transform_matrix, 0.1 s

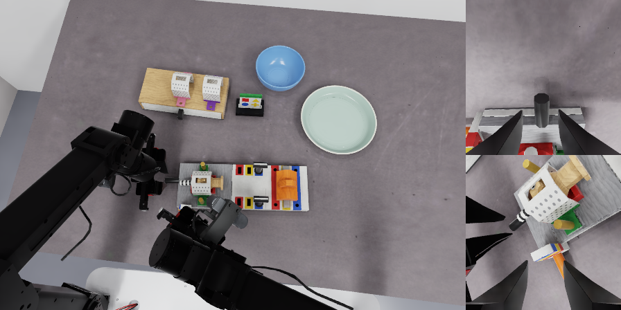R 212 99 105, 54 31 -78, -37 -75 -55, 31. L 301 184 49, 2 -26 -97, 100 7 0, 30. Camera 144 5 763, 31 3 -95, 9 -100 0
right matrix: 0.754 -0.367 0.544 0.212 -0.586 -0.750 0.305 0.099 0.296 -0.549 -0.781 0.105; gripper: 0.031
left matrix: -0.064 0.998 0.019 0.301 0.964 0.067 -0.259 0.184 -0.260 0.002 -0.966 0.049; gripper: 0.030

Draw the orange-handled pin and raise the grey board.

right matrix: 0.826 -0.201 0.527 0.204 -0.440 -0.814 0.380 0.102 0.352 -0.545 -0.761 0.089
